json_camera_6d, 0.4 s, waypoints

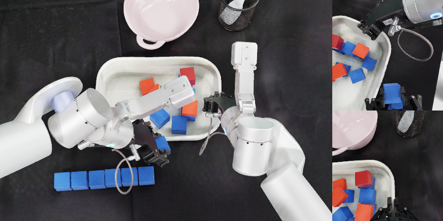R 111 -28 1127, -12 -34 93, 99 3 14, 4. L -15 66 1042, 47 20 86, 41 81 -41, 30. Camera 1110, 0 -35 -94
{"right": {"position": [0.111, -0.028, 1.127], "rotation": [0.080, -0.941, -0.329, 0.989, 0.034, 0.142], "gripper": 0.004}, "left": {"position": [-0.015, 0.066, 1.042], "rotation": [0.784, -0.544, -0.299, 0.407, 0.815, -0.413], "gripper": 0.030}}

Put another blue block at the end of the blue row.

{"right": {"position": [0.111, -0.028, 1.127], "rotation": [0.080, -0.941, -0.329, 0.989, 0.035, 0.142], "gripper": 0.000}, "left": {"position": [-0.004, 0.108, 1.055], "rotation": [0.861, -0.354, -0.367, 0.175, 0.881, -0.439], "gripper": 0.000}}
